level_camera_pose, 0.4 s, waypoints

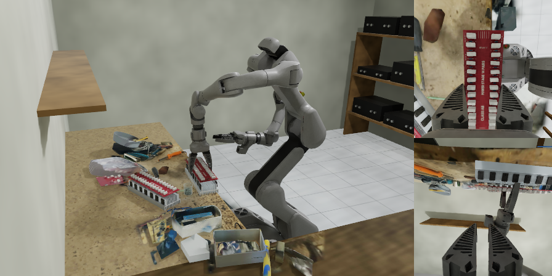R 54 715 1951, -94 -13 -33, 32 7 -94, 34. L -35 845 1804, 5 100 -2, 95 -4 31, 105. Camera 915, 0 34 94, 100 0 0
R514679738406487467532507406034 L491711701505600498595496531105

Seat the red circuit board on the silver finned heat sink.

R514679738407487467532507406034 L491712701502600497595499530099
